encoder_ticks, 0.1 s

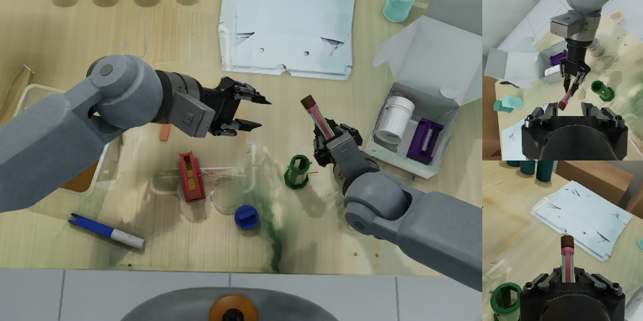R joints 0 35 -72 105 74 -18 33, 566 -165 87, 72 21 -67, 48 -84 25, 20. L joints -2 -49 37 -101 -6 15 58, 512 -42 261, 22 -64 -74, -76 37 -54, 40. Camera 91 -19 1251, 32 1 -95, 3 -100 0
2046,2446,1232,3241,2893,1840,2425,20,2021,1486,2472,899,1975,2223,2706,40

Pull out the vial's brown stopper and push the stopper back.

2038,2475,1289,3181,3008,1780,2424,0,2021,1486,2471,899,1975,2223,2706,40
